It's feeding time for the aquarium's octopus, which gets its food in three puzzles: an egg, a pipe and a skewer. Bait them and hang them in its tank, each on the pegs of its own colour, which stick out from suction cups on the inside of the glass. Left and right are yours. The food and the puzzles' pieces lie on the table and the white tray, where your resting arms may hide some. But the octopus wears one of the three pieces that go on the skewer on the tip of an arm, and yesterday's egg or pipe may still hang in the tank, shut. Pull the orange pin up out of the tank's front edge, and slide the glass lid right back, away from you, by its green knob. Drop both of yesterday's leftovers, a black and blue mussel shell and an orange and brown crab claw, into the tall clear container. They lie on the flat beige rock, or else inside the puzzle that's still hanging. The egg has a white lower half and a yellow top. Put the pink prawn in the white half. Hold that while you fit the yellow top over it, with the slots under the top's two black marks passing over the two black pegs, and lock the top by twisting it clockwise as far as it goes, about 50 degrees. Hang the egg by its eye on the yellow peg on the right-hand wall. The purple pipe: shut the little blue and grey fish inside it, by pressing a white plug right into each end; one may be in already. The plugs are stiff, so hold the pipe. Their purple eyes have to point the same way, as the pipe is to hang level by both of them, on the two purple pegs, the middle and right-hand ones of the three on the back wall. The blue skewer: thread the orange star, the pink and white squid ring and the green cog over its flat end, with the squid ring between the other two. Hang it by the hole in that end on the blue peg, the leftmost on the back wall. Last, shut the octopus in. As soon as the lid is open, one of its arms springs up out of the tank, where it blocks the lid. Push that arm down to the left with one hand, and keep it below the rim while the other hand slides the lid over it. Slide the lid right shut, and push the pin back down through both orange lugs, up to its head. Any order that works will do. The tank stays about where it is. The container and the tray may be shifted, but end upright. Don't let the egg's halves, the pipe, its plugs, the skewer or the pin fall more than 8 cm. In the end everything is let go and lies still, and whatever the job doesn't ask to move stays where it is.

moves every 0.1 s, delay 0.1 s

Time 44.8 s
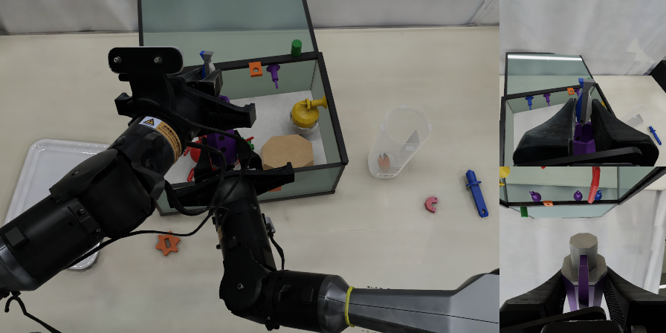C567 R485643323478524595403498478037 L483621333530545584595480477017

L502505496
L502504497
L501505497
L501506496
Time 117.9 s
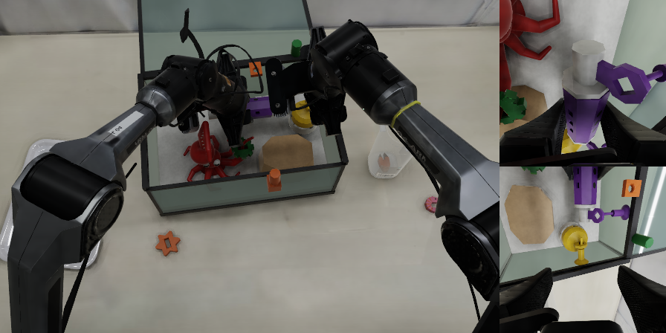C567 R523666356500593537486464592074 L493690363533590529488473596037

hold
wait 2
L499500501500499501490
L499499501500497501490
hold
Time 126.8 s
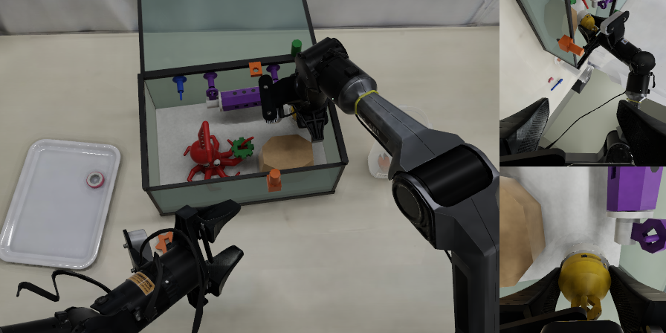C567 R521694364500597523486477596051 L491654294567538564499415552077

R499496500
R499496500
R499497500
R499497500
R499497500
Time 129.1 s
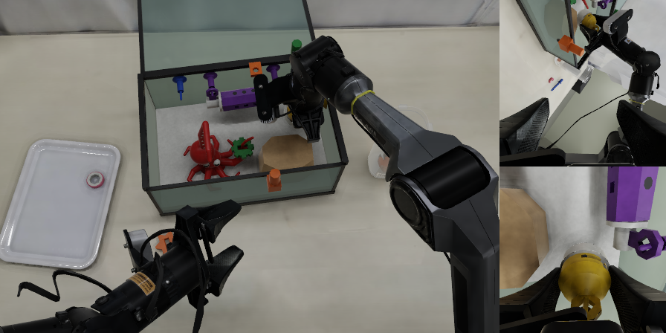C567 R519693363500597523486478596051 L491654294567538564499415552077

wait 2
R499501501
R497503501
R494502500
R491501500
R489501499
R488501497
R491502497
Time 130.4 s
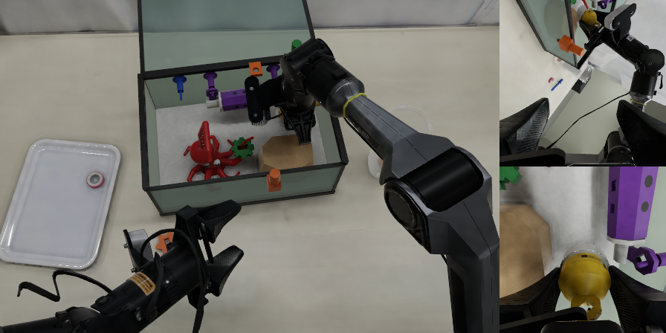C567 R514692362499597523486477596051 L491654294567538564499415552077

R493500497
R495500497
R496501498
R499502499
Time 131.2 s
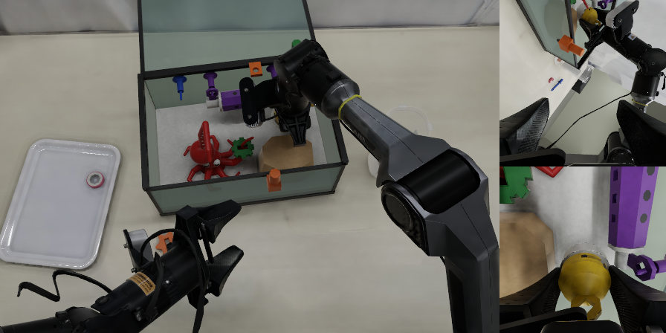C567 R513691361499597523486477596051 L491654294567538564499415552077

R500502500
R500502499
R500502499
R500503500
R500502500
R500502500
hold
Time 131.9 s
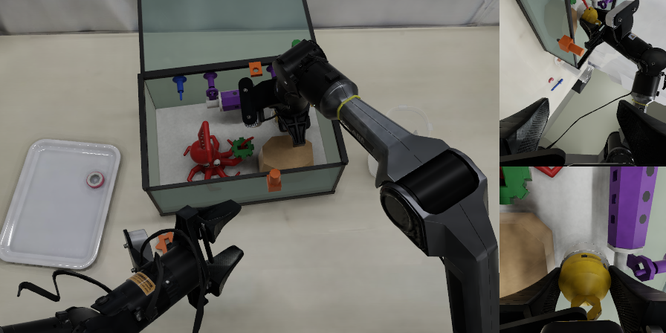C567 R512691361499597523486477596051 L491654294567538564499415552077

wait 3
R497497496 L506502503496494497500
R494494493 L511505505493489494500
R492490491 L515504508492484490500
R491484491 L516502511492481488500
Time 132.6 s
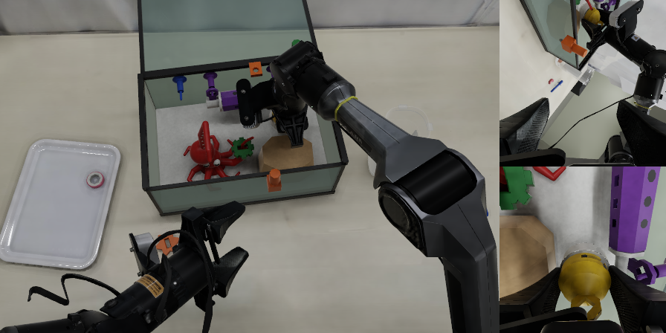C567 R511692360499597523486477596051 L493657294564539566495416554077

R493477491 L516500511494481486500
R495470490 L516500511495480486500
R497466487503502503490 L515501509496480485500
R498464484504503506490 L515501509497480485500
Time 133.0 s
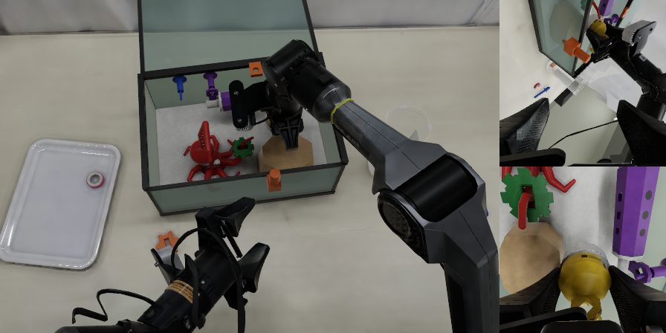C567 R509686356500597522486478597051 L498659297554536576474422556077

R499468480502507511490 L509499507498486489500
R499473477499510516490 L504497504499492493500
R497477476497513520490 L501497502499496497500
R497478477497514522490 L501497502499498498500
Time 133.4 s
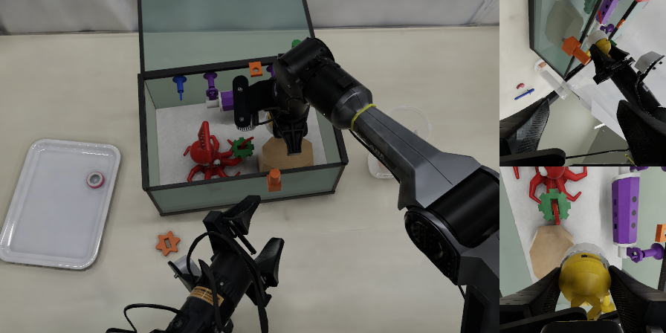C567 R509677349492597523495477597051 L501660299547533582460425553077

R498478479497515522490 L501497501
R498478480497516522490 L500497501
R498478480496516522490 L500497501
R498478480496516521490 L500498501
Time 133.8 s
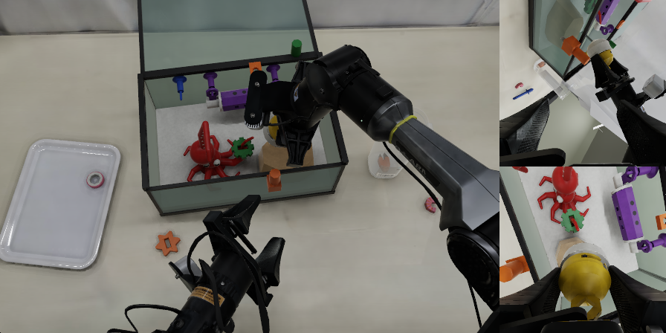C567 R509670341475595519515484598051 L501660299547533582459426553077

R498479480496516521490
R498479480496517521490
R498481480495517520490
R499481480494517520490
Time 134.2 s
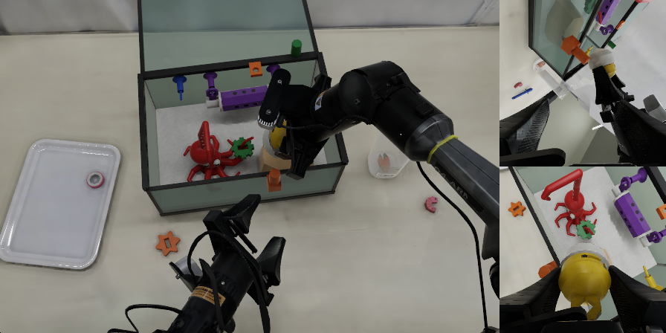C567 R509665333460590518533495594051 L501660299546533582458426553077

R499483480493517520490
R499485479493517520490
R499489479492517519490
R498491478491517518490
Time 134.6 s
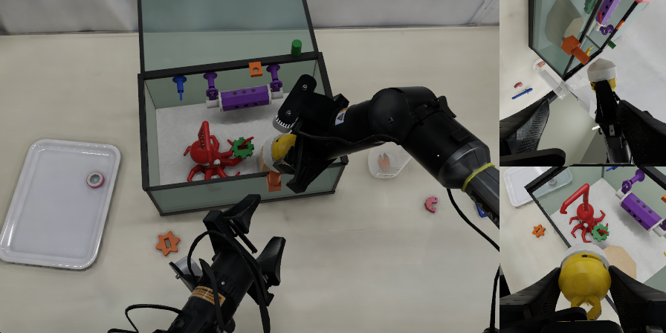C567 R509660324447583518548512587051 L501660299546533582458426553077

R499494478489517518490
R499496478489517517490
R499499479489516516490
R499499482490515514490
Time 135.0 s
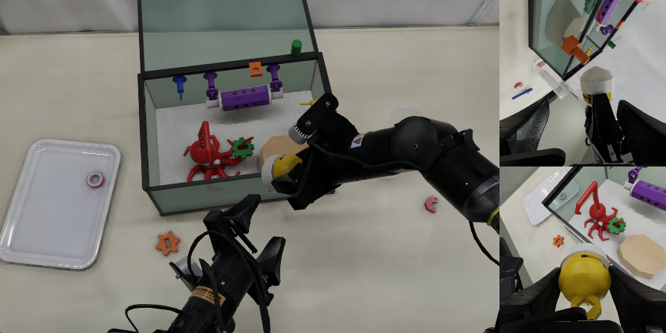C567 R509659315436575516557532575051 L501660299546533582458426553077

R500500486491513512490
R500499490493511509490
R500499493495509508490
R500499494496508506490
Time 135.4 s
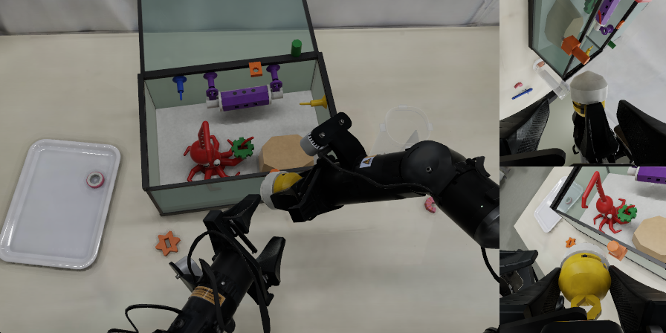C567 R508660309431571516561546564051 L501660299546533582458426553077

R500500494496507506490
R500500495496507506490
R500500494496506506490
R500499495497506505490
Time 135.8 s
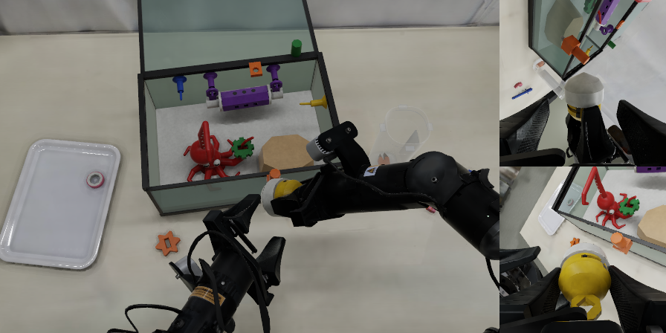C567 R508661307429568516563552558051 L501660299546533582458426553077

R500498498499505503490
R500498501500504502490
R500498502501503502490
R501499501
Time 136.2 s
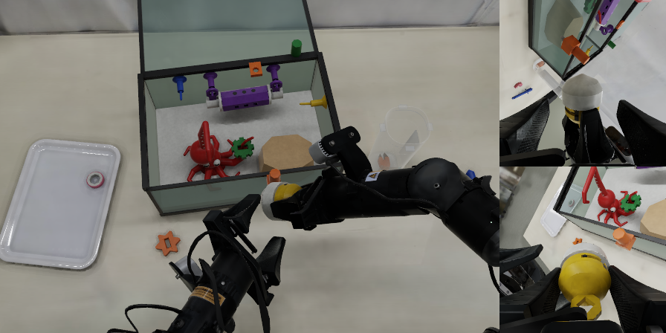C567 R508661306428567516563555555051 L501660299547533582458426553077

hold
hold
hold
hold
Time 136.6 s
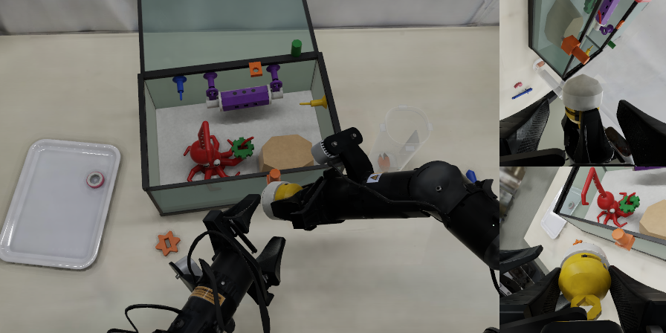C567 R508661306427566518564556554051 L501660299547533582458426553077

hold
hold
L504502509497504501500
L508504516494508502500
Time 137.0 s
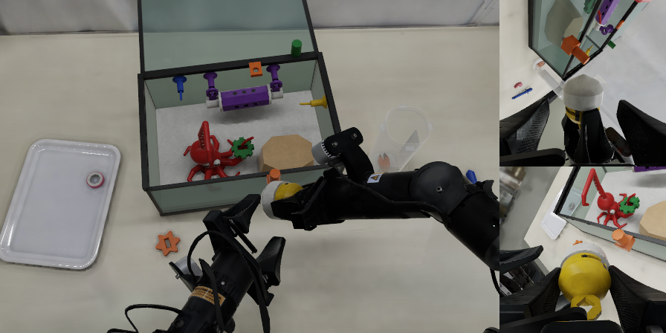C567 R508661306427566518563555554051 L501660300546533582458426553077

L510505515493509503500
L513505511495509503500
L512505509497507502500
L511505508499505501500
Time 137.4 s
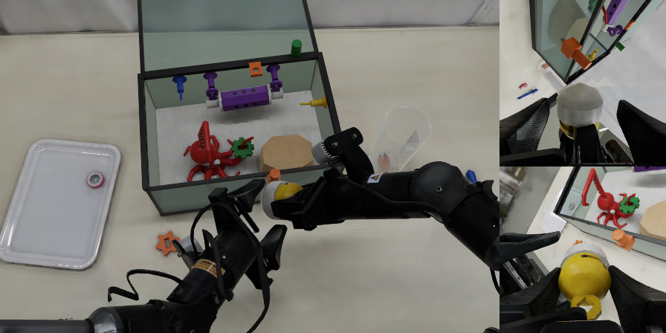C567 R508661306427566518563555554051 L503661305551539577463430561077

L508506505499503501500
L508508504
L508509504
L508509505
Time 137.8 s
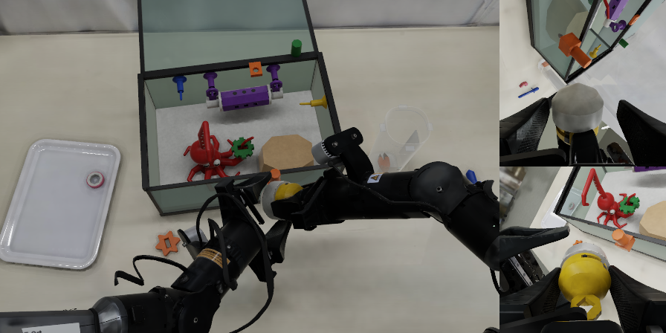C567 R508661306427566518563555554051 L505661308553539575464430562077

L508508505
L507508504
L505507502
L504506500
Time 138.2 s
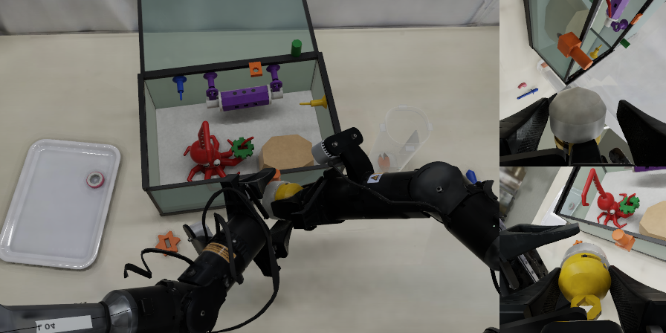C567 R508661306427566518563555554051 L506662310553539575464430562077

L503506499
L503506499
L503506499499502501460
L503506499499502501460
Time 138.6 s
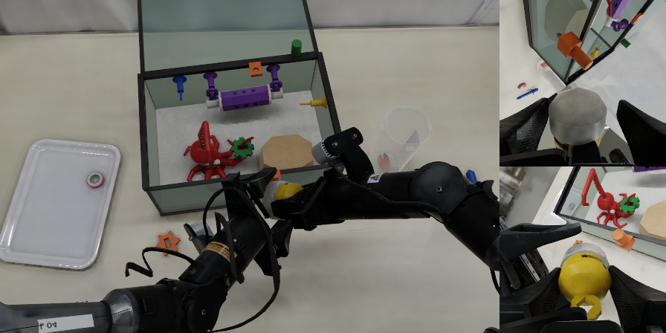C567 R508660306427566518563555554051 L507663310553540575465430562070

L502504499500501501460
L500502501500500501460
L500501500500500501460
L500501500500500500460
